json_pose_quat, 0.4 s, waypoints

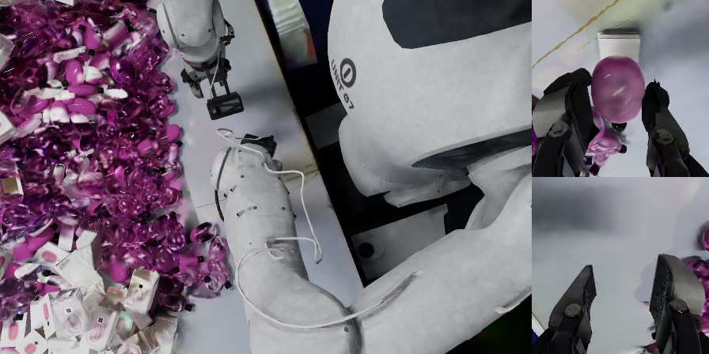R 284 -244 89, 0 1 -100, 100 -1 0, 46. L 283 39 60, 1 0 -100, -81 58 0, 36. Camera 305 202 952, -8 -23 -97, -95 32 0
{"right": {"position": [0.284, -0.244, 0.089], "rotation": [0.003, -0.710, -0.704, -0.002], "gripper": 0.046}, "left": {"position": [0.283, 0.039, 0.060], "rotation": [0.003, -0.456, 0.890, -0.001], "gripper": 0.036}}

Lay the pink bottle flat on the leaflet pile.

{"right": {"position": [0.285, -0.244, 0.089], "rotation": [0.003, -0.710, -0.704, -0.001], "gripper": 0.047}, "left": {"position": [0.283, 0.038, 0.048], "rotation": [0.002, -0.455, 0.891, -0.001], "gripper": 0.025}}
